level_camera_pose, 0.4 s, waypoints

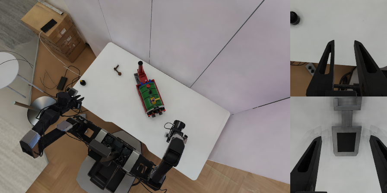R 189 1297 42, 0 100 0, -36 0 -93, 59. L -416 1055 279, 31 74 60, 88 1 -47, 26. Camera 1323, 0 97 26, 100 0 0
R547824261500600500464500407059 L396764320531574560588501453026

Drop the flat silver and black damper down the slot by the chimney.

R547828260500600500464500407058 L396764320531574560588501453027
